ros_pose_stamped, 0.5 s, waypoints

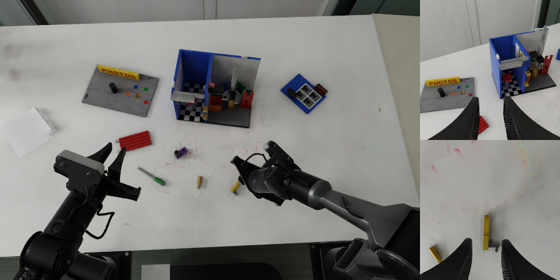R 210 -76 68, 20 22 -95, -64 -71 -30, 27. L 220 216 314, 87 -30 -38, -35 -93 -8, 22. Camera 4 38 957, 35 -2 -94, -3 -100 1
right_pose: {position: {x: 0.2105, y: -0.0761, z: 0.0685}, orientation: {x: -0.923, y: 0.354, z: -0.055, w: 0.142}}
right_gripper: {position: 0.0268}
left_pose: {position: {x: 0.2204, y: 0.2158, z: 0.3141}, orientation: {x: 0.814, y: -0.171, z: 0.551, w: 0.067}}
left_gripper: {position: 0.0216}

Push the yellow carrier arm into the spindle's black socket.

right_pose: {position: {x: 0.2218, y: -0.0626, z: 0.0171}, orientation: {x: -0.919, y: 0.363, z: -0.054, w: 0.144}}
right_gripper: {position: 0.0265}
left_pose: {position: {x: 0.2203, y: 0.2159, z: 0.3142}, orientation: {x: 0.814, y: -0.171, z: 0.551, w: 0.068}}
left_gripper: {position: 0.0205}
